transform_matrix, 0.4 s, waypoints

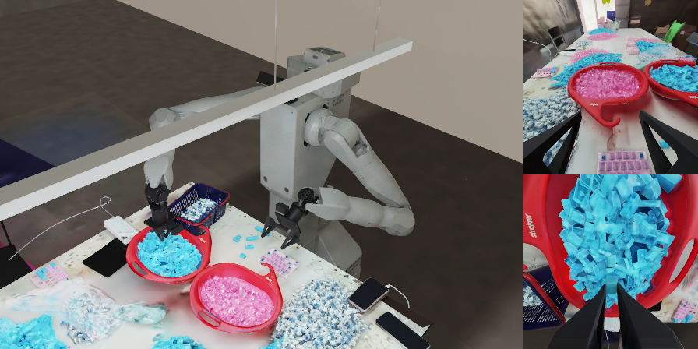R 666 -94 140, 0 1 -100, 100 2 0, 17. L 442 254 188, 93 1 -36, 0 -100 -3, 89. Base. Head 0 55. Camera 1411 1083 1344, -61 -56 -56, -67 74 0
right matrix: -0.022 1.000 0.002 0.666 1.000 0.022 0.005 -0.094 0.005 0.003 -1.000 0.140; gripper: 0.017
left matrix: 0.359 0.004 0.933 0.442 -0.025 -1.000 0.014 0.254 0.933 -0.028 -0.359 0.188; gripper: 0.089
base: 0.000 0.000 0.000
head: 0.000 0.952

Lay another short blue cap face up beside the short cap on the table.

right matrix: -0.413 0.911 -0.008 0.533 0.911 0.413 0.000 -0.020 0.003 -0.007 -1.000 0.144; gripper: 0.010
left matrix: 0.360 0.004 0.933 0.442 -0.025 -1.000 0.014 0.254 0.933 -0.028 -0.359 0.188
